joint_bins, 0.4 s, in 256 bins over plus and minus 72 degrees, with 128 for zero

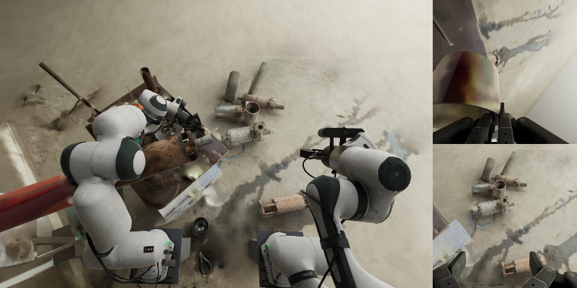R joints -2 -65 -10 -162 -6 127 -7, 351 -368 410, 50 0 -86, -1 -100 -1, 89. L joints 4 31 -7 -106 -53 112 5, 574 93 154, -18 -78 -60, 49 -60 63, 7. Camera 55 -12 1121, 41 2 -91, 2 -100 -2

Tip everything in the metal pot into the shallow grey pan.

128 128 128 128 128 128 128 255 114 140 136 144 139 127 70 1
